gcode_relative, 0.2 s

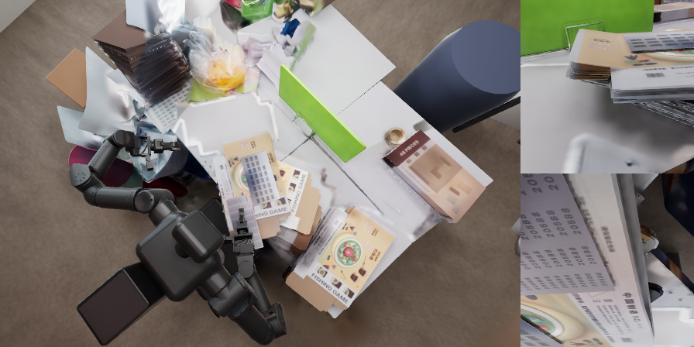R 214 -1 129, 47 69 -55, 31 46 84, 24. L 184 487 180, 76 -49 -43, -36 23 -90, 35. Camera 253 -105 1484, 13 14 -98, 75 -66 0

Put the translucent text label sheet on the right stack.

T1 G91 G1 X-0.2 Y-0.3 Z0.7 A0.0 B0.0 C0.0 S26.0
T2 G91 G1 X0.0 Y0.0 Z0.0 A0.0 B0.0 C0.0 S36.1
